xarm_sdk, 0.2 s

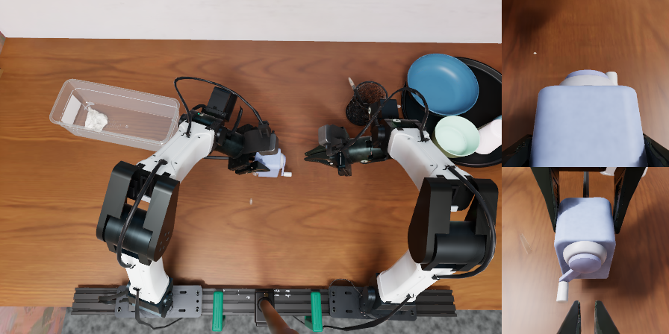R 329 -104 122, 4 88 -47, 100 -5 -1, 7. L 333 3 96, -6 -74 -67, -100 6 2, 57. Camera 32 43 895, 33 0 -94, 1 -100 1
right.set_servo_cartesian([329.4, -104.1, 122.3, -178.8, -61.8, 86.2])
right.set_gripper_position(63)
left.set_servo_cartesian([333.4, 2.7, 96.4, 177.9, -47.9, -91.9])
left.set_gripper_position(516)

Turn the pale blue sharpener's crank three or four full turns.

right.set_servo_cartesian([329.4, -104.0, 122.3, -178.8, -61.8, 86.2])
left.set_servo_cartesian([336.2, -0.1, 103.4, 179.0, -49.4, -92.7])
left.set_gripper_position(146)
